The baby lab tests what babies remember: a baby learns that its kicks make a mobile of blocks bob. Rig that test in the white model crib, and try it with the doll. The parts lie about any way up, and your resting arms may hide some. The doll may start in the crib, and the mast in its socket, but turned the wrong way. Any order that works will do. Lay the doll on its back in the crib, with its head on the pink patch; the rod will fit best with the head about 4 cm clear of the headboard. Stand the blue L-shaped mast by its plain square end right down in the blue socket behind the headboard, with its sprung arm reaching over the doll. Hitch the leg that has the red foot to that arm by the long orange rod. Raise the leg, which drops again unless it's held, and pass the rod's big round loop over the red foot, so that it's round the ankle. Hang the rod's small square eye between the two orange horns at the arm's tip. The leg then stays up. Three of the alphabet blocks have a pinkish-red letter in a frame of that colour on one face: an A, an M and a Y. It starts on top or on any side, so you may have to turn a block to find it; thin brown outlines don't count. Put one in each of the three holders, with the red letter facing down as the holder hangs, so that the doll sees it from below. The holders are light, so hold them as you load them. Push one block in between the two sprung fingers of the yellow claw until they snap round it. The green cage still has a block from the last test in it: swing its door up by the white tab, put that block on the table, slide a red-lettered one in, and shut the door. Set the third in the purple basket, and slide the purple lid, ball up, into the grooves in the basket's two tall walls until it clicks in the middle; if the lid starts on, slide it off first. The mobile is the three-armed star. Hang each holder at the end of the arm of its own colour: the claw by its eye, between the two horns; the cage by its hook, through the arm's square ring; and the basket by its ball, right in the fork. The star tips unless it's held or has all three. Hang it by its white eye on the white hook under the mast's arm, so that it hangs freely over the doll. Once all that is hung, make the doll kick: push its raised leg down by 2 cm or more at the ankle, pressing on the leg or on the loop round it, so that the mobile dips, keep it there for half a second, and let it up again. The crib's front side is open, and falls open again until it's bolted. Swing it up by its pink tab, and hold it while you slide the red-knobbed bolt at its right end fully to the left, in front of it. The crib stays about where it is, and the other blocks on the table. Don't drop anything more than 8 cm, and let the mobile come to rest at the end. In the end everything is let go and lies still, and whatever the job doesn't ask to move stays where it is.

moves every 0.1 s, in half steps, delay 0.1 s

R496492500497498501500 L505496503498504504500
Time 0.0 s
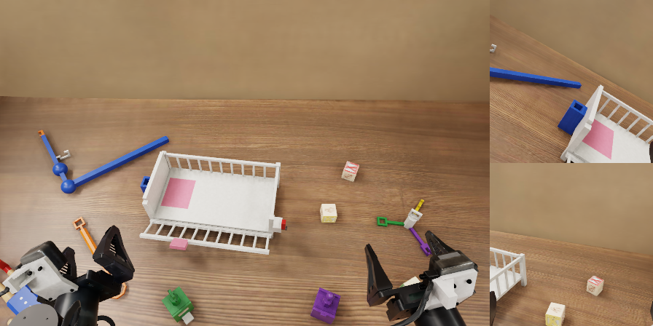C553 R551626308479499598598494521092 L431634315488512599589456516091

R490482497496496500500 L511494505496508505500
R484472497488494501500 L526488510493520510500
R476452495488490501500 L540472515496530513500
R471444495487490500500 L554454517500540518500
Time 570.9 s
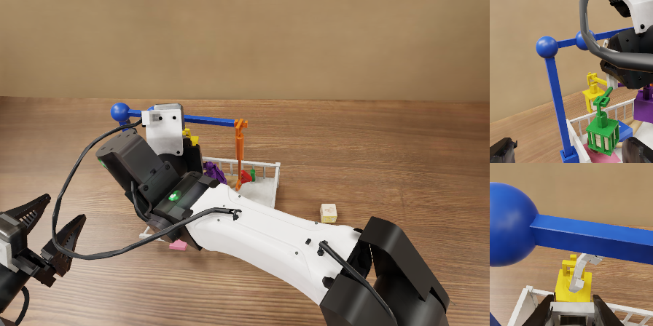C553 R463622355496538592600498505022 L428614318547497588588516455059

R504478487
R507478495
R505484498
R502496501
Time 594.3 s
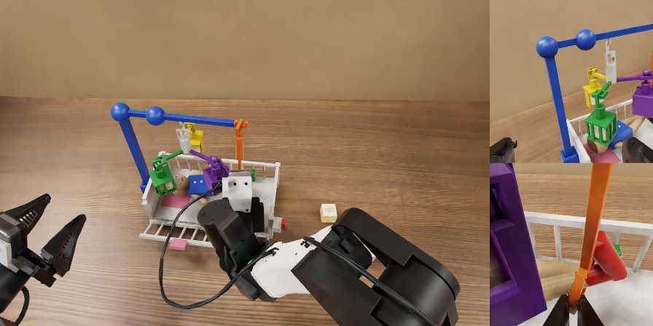C553 R489659353497535594600500503006 L428614318547497588588516455059

R505540494494500495500
R504544491492500494500
R504544491492500494500
R503536493494500495500
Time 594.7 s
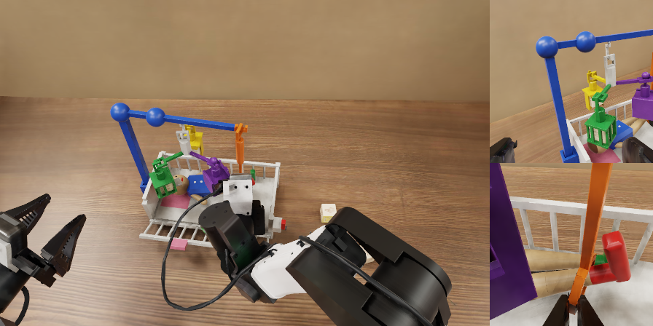C553 R489663353498536593600499503006 L428614318547497588588516455059

R502534492494498495500
R502534492494498495500
R502534492494498495500
R503538490494498495500
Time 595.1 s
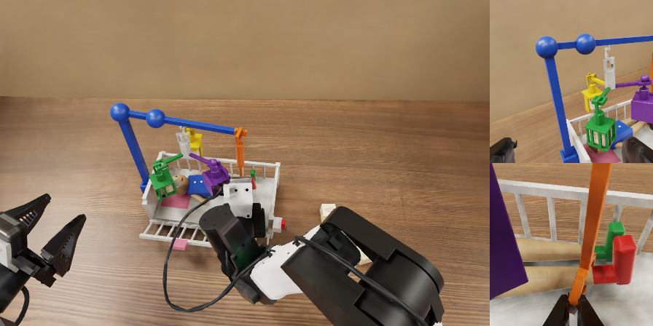C553 R490665353498537593600498503006 L428614318547497588588516455059

R503538490494498495500
R503534490494498495500
R503534490492498494500
R503532490492498494500
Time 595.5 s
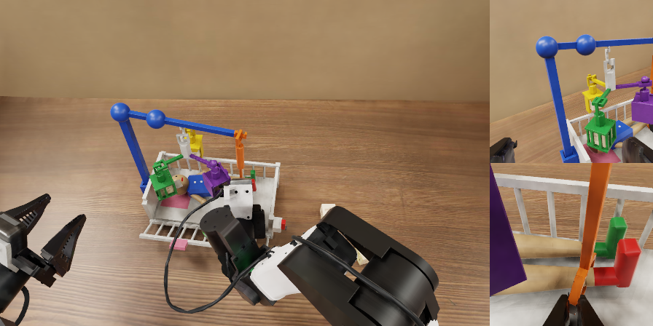C553 R489666353498536593600498503006 L428614318547497588588516455059

R503532490492498494500
R503532490492498494500
R503532490492498494500
R503532490494498495500
R502530492494498495500
R503530490494498495500
R503530490492498494500
R504530491492498494500
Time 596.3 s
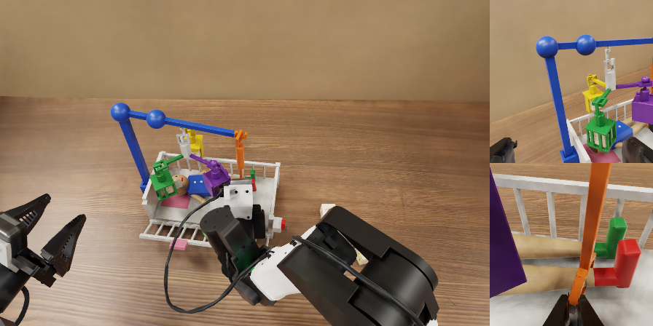C553 R490666353498536593600498503006 L428614318547497588588516455059

R503530490494498495500
R503528490494498495500
R504530491492498494500
R504530491492498494500
R504530491494498495500
R504528491494498495500
R503518493495500496500
R503508495
R500498496498500499500
R497484496
R496474498501500503500
R496464500
R495456502505500504500
R493446505505500507500
R493450505508500506500
